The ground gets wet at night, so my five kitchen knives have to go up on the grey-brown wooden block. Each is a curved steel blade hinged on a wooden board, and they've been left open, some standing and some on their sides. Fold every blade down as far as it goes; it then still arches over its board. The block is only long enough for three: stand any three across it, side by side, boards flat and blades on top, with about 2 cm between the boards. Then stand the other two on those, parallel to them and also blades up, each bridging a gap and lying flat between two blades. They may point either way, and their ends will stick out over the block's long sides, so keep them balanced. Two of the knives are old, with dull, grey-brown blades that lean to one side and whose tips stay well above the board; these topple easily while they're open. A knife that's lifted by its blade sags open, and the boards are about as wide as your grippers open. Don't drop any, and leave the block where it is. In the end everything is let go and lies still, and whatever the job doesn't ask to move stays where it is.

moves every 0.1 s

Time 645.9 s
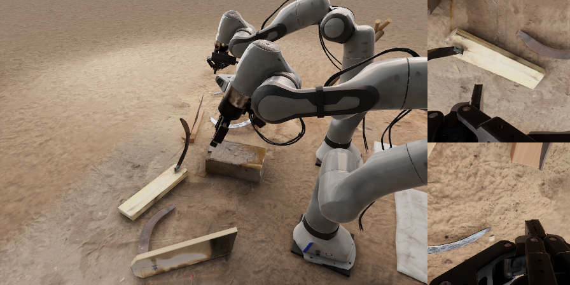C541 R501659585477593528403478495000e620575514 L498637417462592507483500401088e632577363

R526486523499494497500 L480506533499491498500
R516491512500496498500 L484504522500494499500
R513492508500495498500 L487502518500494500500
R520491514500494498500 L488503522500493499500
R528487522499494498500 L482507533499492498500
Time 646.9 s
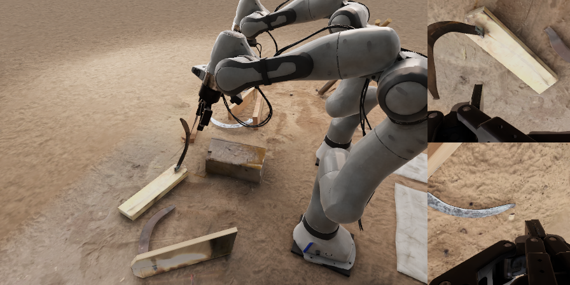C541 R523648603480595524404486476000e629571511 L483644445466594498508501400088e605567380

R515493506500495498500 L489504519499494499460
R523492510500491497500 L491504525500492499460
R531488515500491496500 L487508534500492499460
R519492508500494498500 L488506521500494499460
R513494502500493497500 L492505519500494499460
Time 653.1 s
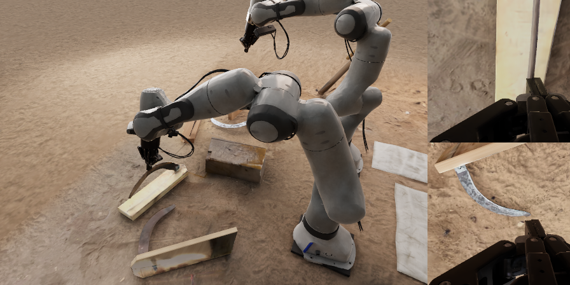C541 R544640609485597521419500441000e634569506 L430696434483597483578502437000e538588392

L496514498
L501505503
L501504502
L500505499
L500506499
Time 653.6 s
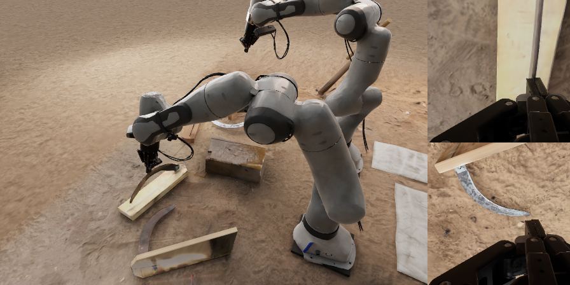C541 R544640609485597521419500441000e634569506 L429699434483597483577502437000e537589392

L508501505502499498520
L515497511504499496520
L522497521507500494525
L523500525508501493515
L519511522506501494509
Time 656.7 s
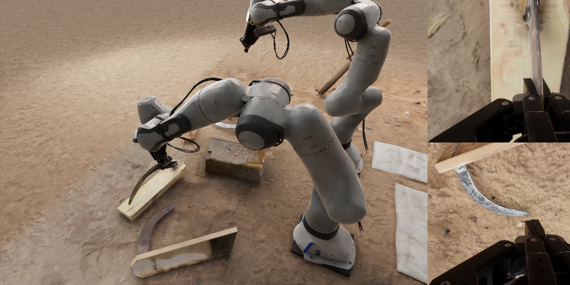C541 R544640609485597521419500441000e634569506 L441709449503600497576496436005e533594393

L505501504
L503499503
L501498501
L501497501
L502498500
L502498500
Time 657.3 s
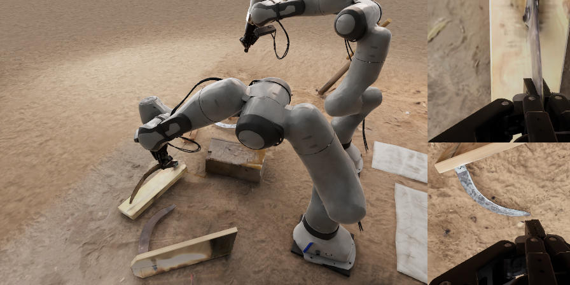C541 R544640609485597521419500441000e634569506 L442709450503600497576496435005e533594393

L502499500
hold
hold
L499485499506500495495
L498470497511500490495
L494461493514501488495
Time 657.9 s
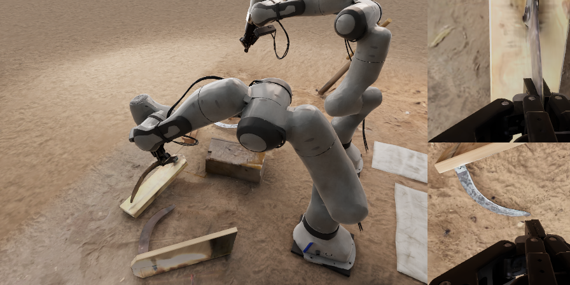C541 R544640609485597521419500441000e634569506 L442700448512599507576495435005e532594389

L494465493514501488495
L495471498514500488495
L494472496514500488495
L493473494514501489495
L492473494514501489495
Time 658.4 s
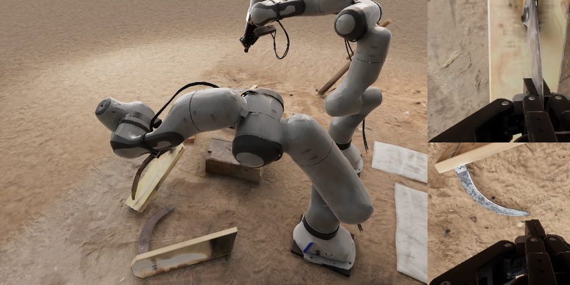C541 R544640609485597521419500441000e634569506 L440686446531591529575496434005e528597382

L491474494514500488495
L491474494514500488495
L505472499508505493495
L520469505502510498495
L529472511499515500495
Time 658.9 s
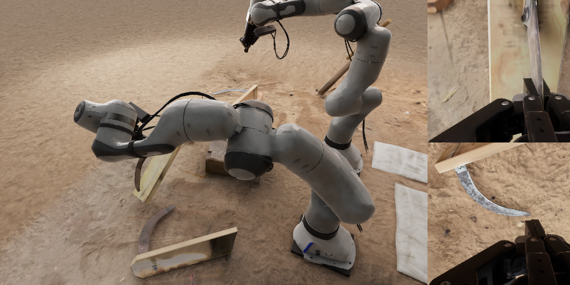C541 R544640609485597521419500441000e634569506 L444669445548579539567496426005e523605380

L526481506500518500495
L524491502501518499495
L525489505501517500495
L519489505500510500495
L520490504499510500495
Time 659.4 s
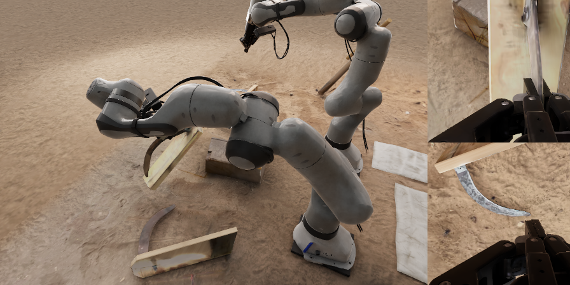C541 R544640609485597521419500441000e634569506 L457662448557578524543497410005e525601385

L524491502500514499495
L523491504499512500495
L522489507500510501495
L526491504501512500495
L527492504500512499495
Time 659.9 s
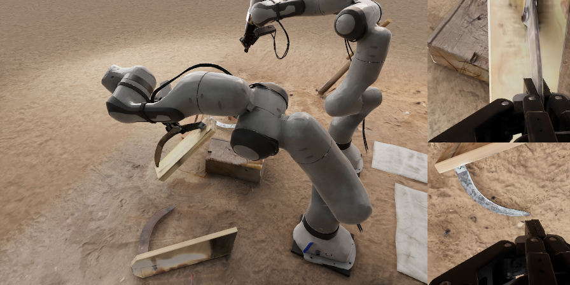C541 R544640609485597521419500441000e634569506 L471657451562578510520497402005e530596387

L527491506499512500495
L528490505500513500495
L528491505500512500495
L527491506500512500495
L528491505500513500495
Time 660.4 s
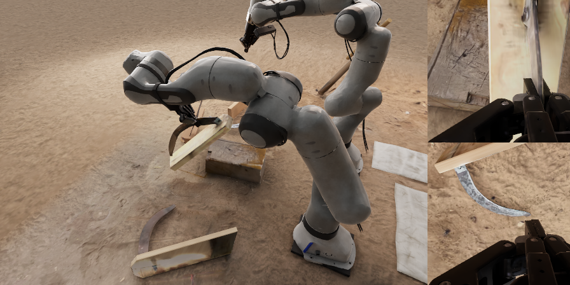C541 R544640609485597521419500441000e634569506 L486652455563577495496497400005e537589390

L528492505499512500495
L528491506500513500495
L529491505500514500495
L526493506500512500495
L527493506500512500495
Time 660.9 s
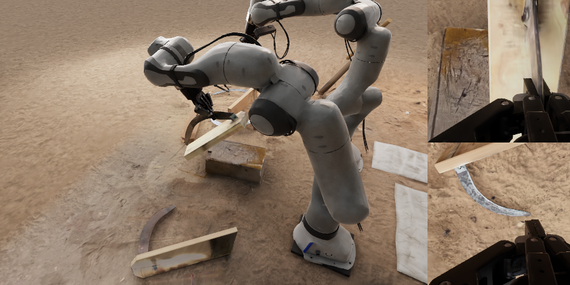C541 R544640609485597521419500441000e634569506 L502647459560577479472496404005e545583393

L528492505500513499495
L525493505499512500495
L526493507500513501495
L527494506500515500495
L522495504499512500495
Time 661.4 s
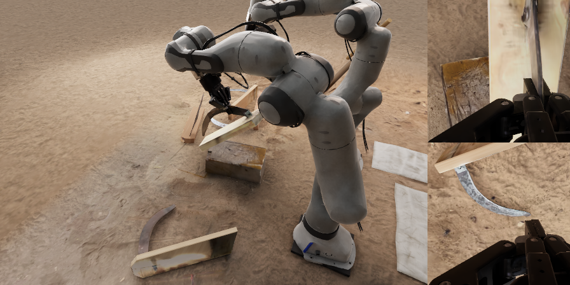C541 R544640609485597521419500441000e634569506 L518643463553577464449496414005e552579396

L522495505500512500495
L524495505501515499495
L521496504499512500495
L522496506499513501495
L523497505500516499495
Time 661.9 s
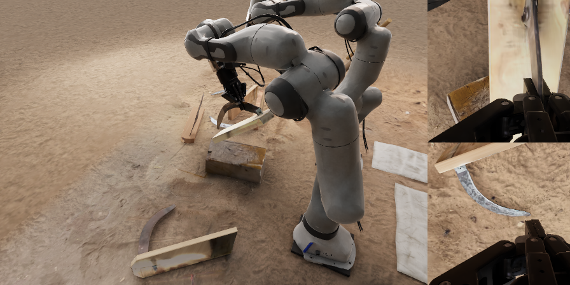C541 R544640609485597521419500441000e634569506 L530641466543576452429496430005e558577400

L528498506499519500495
L528498508500519501495
L522500506500519500495
L520502505500519500495
L519505506500519501495
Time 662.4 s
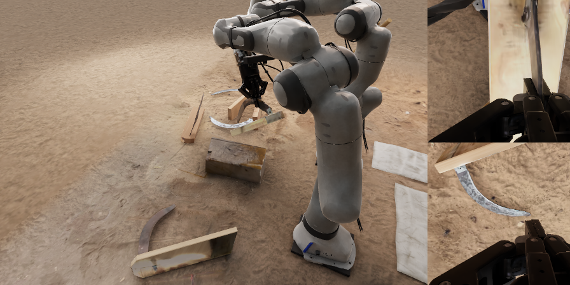C541 R544640609485597521419500441000e634569506 L545641470523576439408496461005e565575403

L517507506500519501495
L513509504500519500495
L512511504500519500495
L510513504500519500495
L509514504500519501495
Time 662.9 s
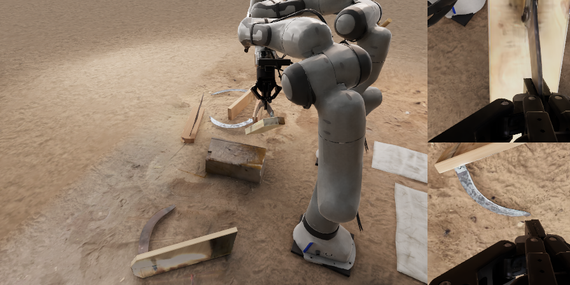C541 R544640609485597521419500441000e634569506 L554647473500576435400496496005e571574404

L505517503500518501495
L501517502500515500495
L500513501500512500495
L499510502500509500495
L499507502500508501495
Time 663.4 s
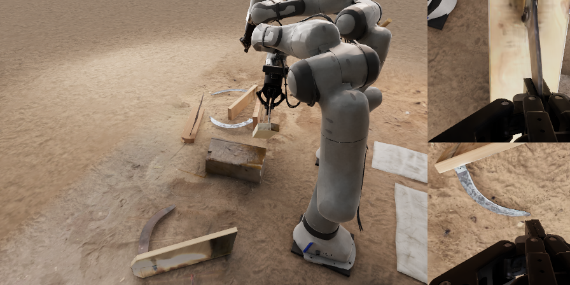C541 R544640609485597521419500441000e634569506 L556655473484575436402495519005e575572404

L499506501500506500495
L498506501501506500495
L497506501500506500495
L498506501500506500495
L499505501500505500495
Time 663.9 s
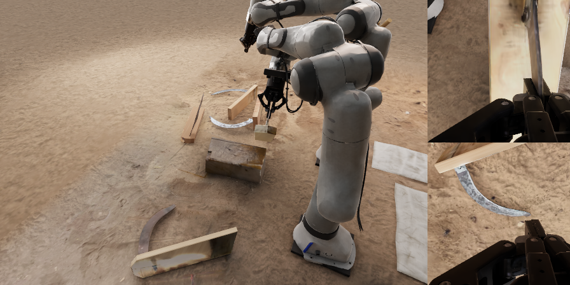C541 R544640609485597521419500441000e634569506 L557658473478575438404496529005e576572403

L498502502
L497499500
L497498501
L498498501
L498498501
L498498501
L498499501
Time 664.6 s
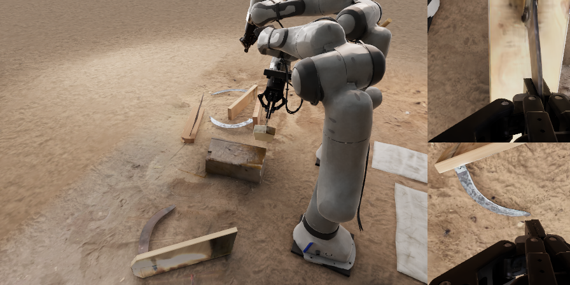C541 R544640609485597521419500441000e634569506 L556659474477576439405495530005e578571402

hold
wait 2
L498514496504501500495
L496528491508502500495
L497528488508501500495
L498522486509501499495
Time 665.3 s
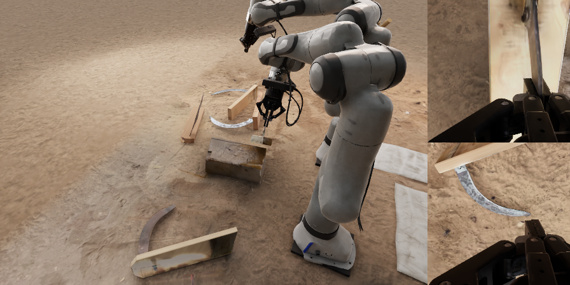C541 R544640609485597521419500441000e634569506 L555668471476581447405493532005e589569396

L498519487512501496495
L493521481515500496495
L495518478515500497495
L496515482515500496495
L495515482515500495495
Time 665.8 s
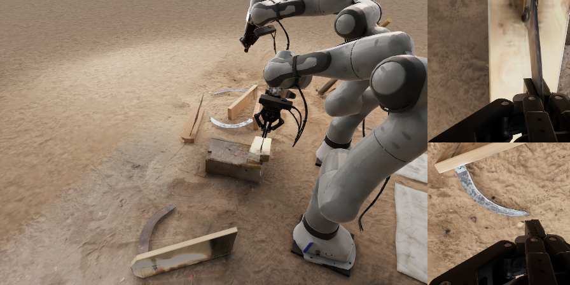C541 R544640609485597521419500441000e634569506 L552676462482593469405492531005e615569383

L494516483516500495495
L495518483516500496495
L496518484516500496495
L496516487514500496495
L497512491510500497495
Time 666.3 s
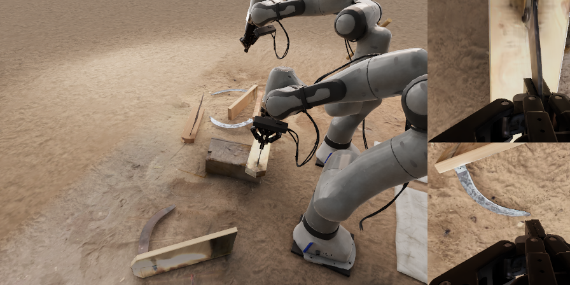C541 R544640609485597521419500441000e634569506 L550683455489599493405491529005e624572371

L498509494507499498495
L499508495507499498495
L498509495507500499495
L499508496506500499495
L500505498504499499495
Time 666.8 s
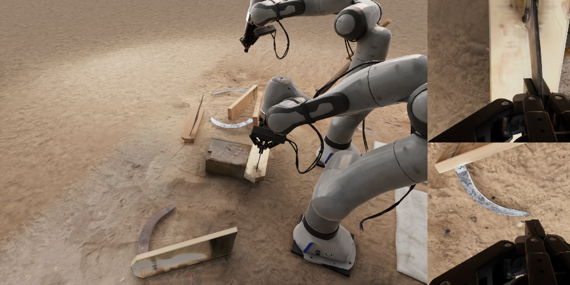C541 R544640609485597521419500441000e634569506 L549687452492600504405491529005e625572367

L500505498
L499506498
L499507498
L499507498500499500495
L500505500
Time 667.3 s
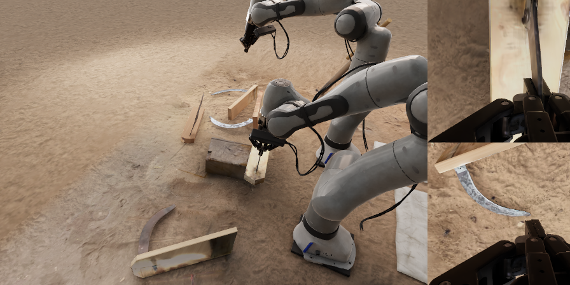C541 R544640609485597521419500441000e634569506 L549689451492600505405491528005e624572367

L500503500
L500503500
L500503500
L500503500
hold
hold
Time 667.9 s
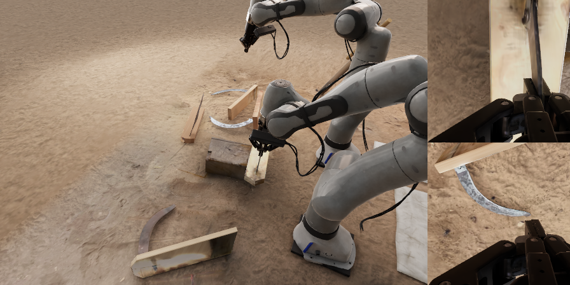C541 R544640609485597521419500441000e634569506 L549690451492600505404491528005e624572367

hold
hold
L500499500500500500514
L500499500500500500513
L500499500500500500513
L501501497
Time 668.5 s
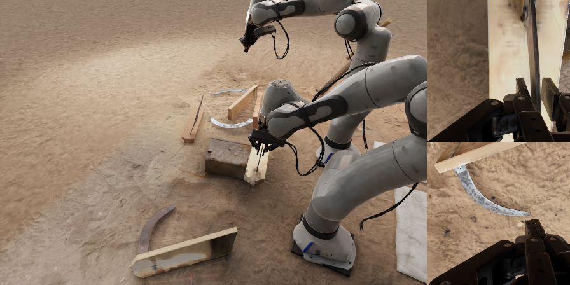C541 R544640609485597521419500441000e634569506 L549690451492600505404491528018e624572367

L502488497
L502474498
L503463497
L503464496
L501471497
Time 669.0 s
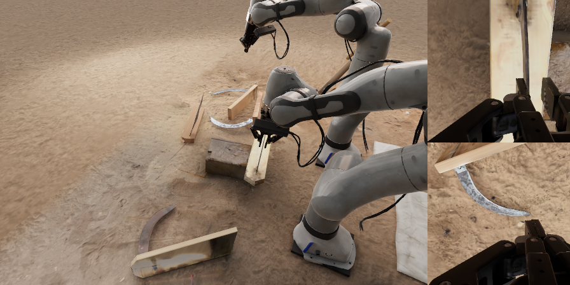C541 R544640609485597521419500441000e634569506 L550676451492600505404491528018e630576361

L496486495499493500500
L492499493499484500500
L485504489499482500500
L481502488500483501500
L474502484500483501500
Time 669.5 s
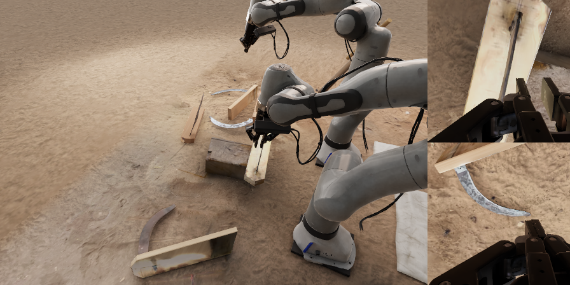C541 R544640609485597521419500441000e634569506 L543674446491600503400491499018e632577364

L471504481499483501500
L481503487499490500500
L482502488500491500500
L477502484500488501500
L473504481499489501500
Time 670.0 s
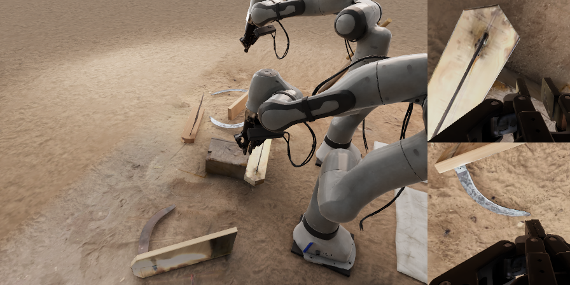C541 R544640609485597521419500441000e634569506 L530676437490600500404490475018e630575371

L474505483499490500500
L474503482499489500500
L470503478499488501500
L482502488500493501500
R496492492500499496500 L483502488500494501500
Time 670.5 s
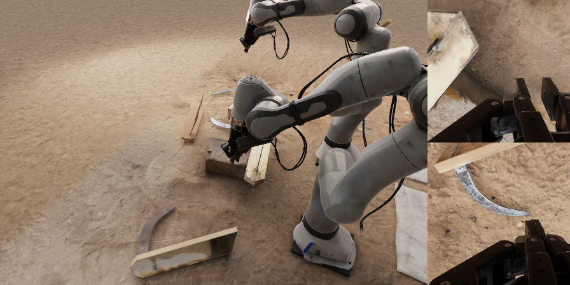C541 R544640609485597521419500441000e634569506 L519678429490599498409490459018e625572377

R491484484500498493500 L478503482499491501500
R489479479500497490500 L470505475499489501500
R495488489500499494500 L482504488499494500500
R494491488500500497500 L484502488499494500517
R490489480500498498500 L480502483499491501517
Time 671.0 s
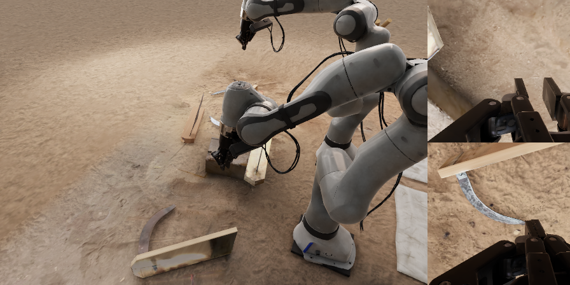C541 R539633600494598520422508438000e632569506 L508680420489599495418488444025e617569381

R485482470500498496500 L472505475499490501514e480495513
R492486481500499497500 L482505485499493501505
R493490484500499498500 L484503486498493501525
R491490480500499498500 L480503483498491501526
R487484469 L473506476498489501523
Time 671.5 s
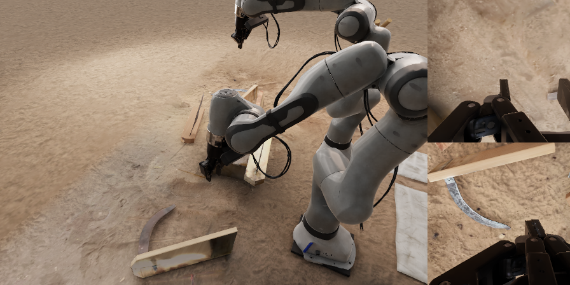C541 R532626587498598519424511435000e631569503 L496682410489599492429486431051e609568385

R493487480501500498500 L481505485499493500514
R496490483501499498500 L485503486498494501505
R492490478 L482503481498490501500
R489484468500499498500 L476507474498489501500
R495488479 L483506485499493501500
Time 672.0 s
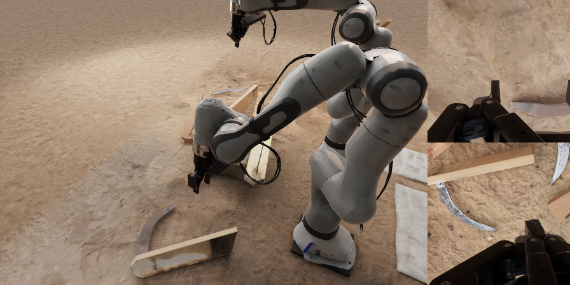C541 R527619574500598520426513434000e630568499 L486685401489599488442484420061e597566386

R496491483501500498500 L487504486497493501500
R494490478501499498500 L486504483497490501500
R491485467 L480507476497489501500
R496488479 L486506484498493501500
R498491483500499498500 L489504487497494501500
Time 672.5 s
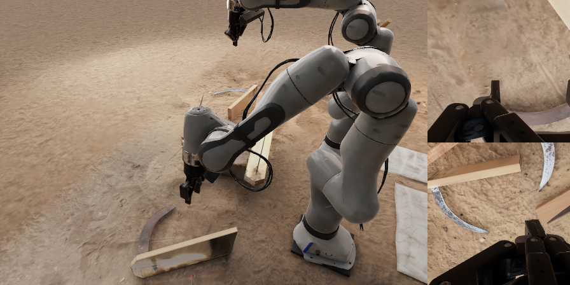C541 R524614562502598520427515433000e630568497 L479688392489598483456480413061e587566385

R496489477 L489503484496491501500
R494484467501499498500 L484507478496489501500
R498488479 L488506486498493500500
R500491481500499499500 L491504488497493500500
R499489476500499499500 L491504485496490501500
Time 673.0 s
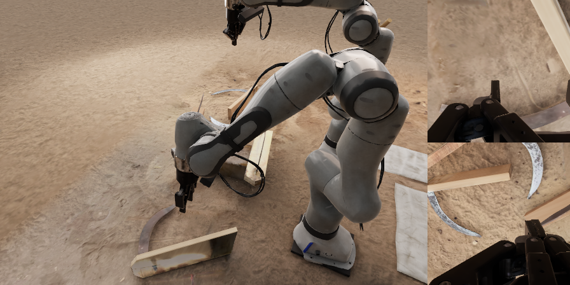C541 R522608549503598520429516431000e629568495 L473691384491597477471475407061e580567382

R499484466500499498500 L487507481495489501500
R501489478 L491506488497493500500
R502491482501499499500 L493504489497494500500
R502490476 L494503487496491501500
R503484465500499498500 L491507483495489500500
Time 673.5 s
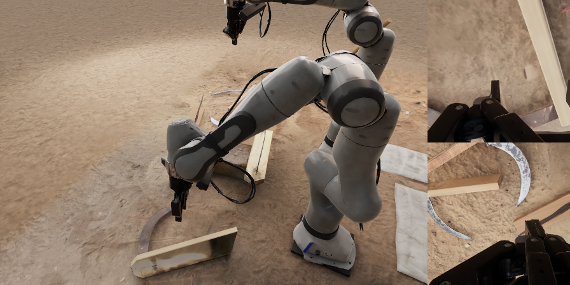C541 R522602534505598521432518429000e630568491 L469694377495595470488469406061e572568379

R503488478 L492506489497493500500
R502491483500500499500 L494504491496494500500
R503491477501499499500 L496504490495491500500
R507485465501498498500 L494507489494489499500
R506488478 L494505492496493499500
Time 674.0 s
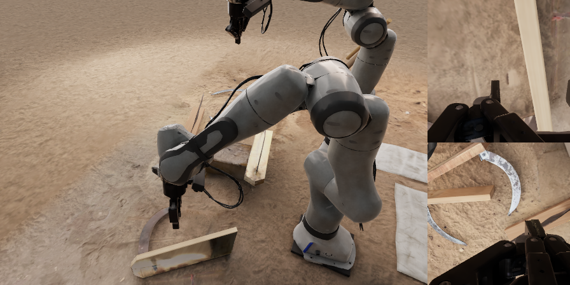C541 R524596521506598521434520428000e630568489 L466697373500593464502464407061e564571375

R505491483 L496503493495494499500
R506490477500499499500 L498503493494491500500
R509486467501498498500 L496507493494491499500
R508489478 L496506494496494499500
R505494487501499498500 L498502494497495499500
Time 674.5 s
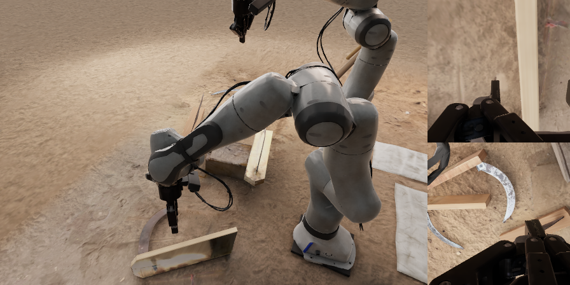C541 R527590508508597522436521426000e630567486 L465701370507590457514456411061e556574373

R504494488 L499500497496495500500
R505492484501498498500 L499502497496495499500
R505493488 L498503497497496499500
R503496493 L498501496498497500500
R502497494500499499500 L499500497498498500500
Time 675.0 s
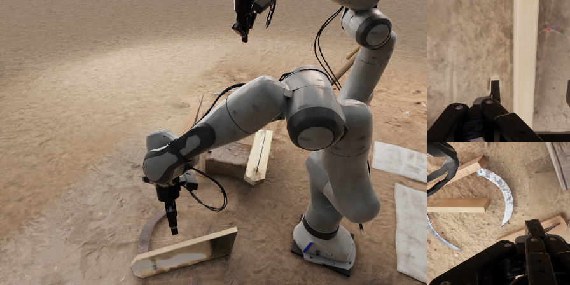C541 R529588502509597522438523425000e630568486 L464702369511588454521452414061e552576373

R502497493 L500500498498498499500
R502497494 L499501498498498499500
R502497495 L499501497498498500500
R503497494501499499500 L500500497498498500500
R502497496 L500499498
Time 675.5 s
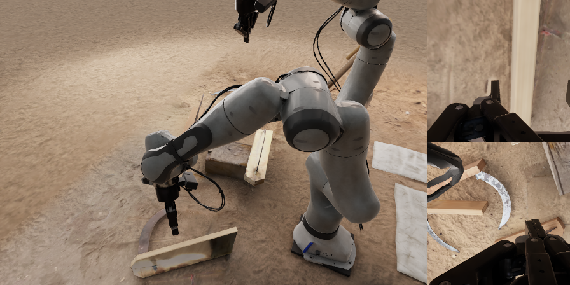C541 R530586499510597522440524424000e629568486 L464702369513587452523451416061e551577373

L499499498
hold
hold
hold
hold
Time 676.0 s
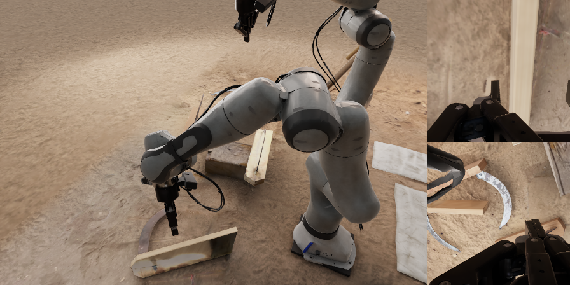C541 R530586499510597523440524424000e629568486 L464702369514587452523450417061e550577372

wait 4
L502511494
L503521488
L504529485499500500500
L503526486
L503524488
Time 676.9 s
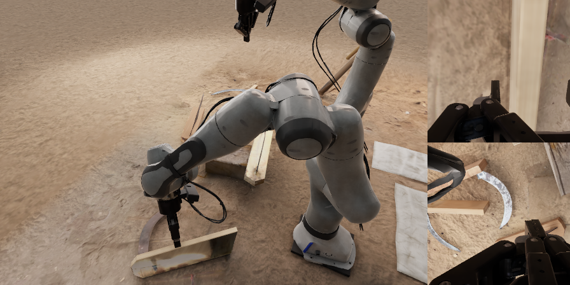C541 R530586499510597523440524424000e629568486 L466713362515586450523448418061e546580370

L503524487
L503522488
L502518490
L501510494
L501507496
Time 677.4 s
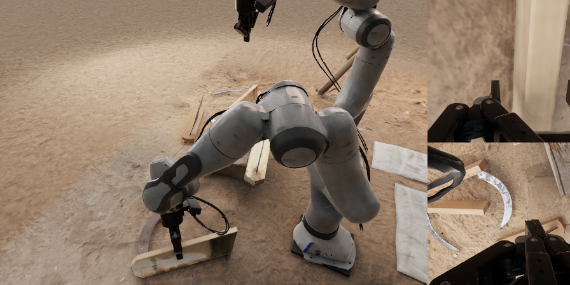C541 R530586499510597523440524424000e629568486 L467722357514586450523448418061e542583368

L500503499
hold
L500500500500500500460
L500500500500500500460
L500500500500500500460
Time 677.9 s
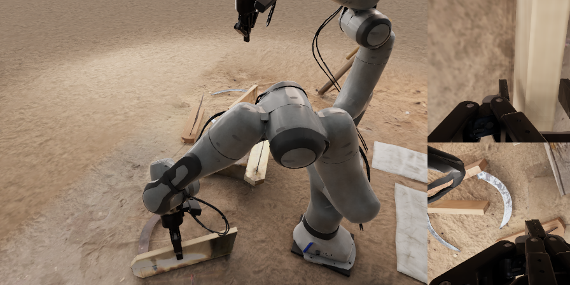C541 R530586499510597523440524424000e629568486 L467723357514586450523448418048e542584368

L500500500500500500460
L500500500500500500461
L500500500500500500470
L500500500500500500475
L500500500500500500475
L500500500500500500475
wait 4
L500493500
L500486500
